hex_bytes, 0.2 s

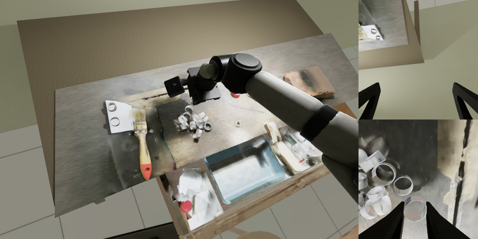R 169 537 341, -1 100 1, -33 -1 95, 25. L -201 243 -12, -14 82 56, -98 -3 -21, 89. Camera 579, 20 88 44, 98 -22 0

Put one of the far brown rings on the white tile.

9B484E7797B2821801D8F80080080080080080002B
